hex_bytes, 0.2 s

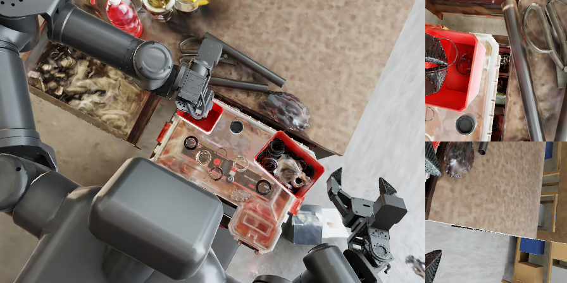R 368 878 55, 21 58 78, 97 -2 -25, 95. L -39 961 218, 0 100 0, 93 0 -37, 3. Camera 1061, 0 99 14, 100 0 0

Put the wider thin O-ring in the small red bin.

8008008008008008000007FD7DB8C58077F87FEFFF
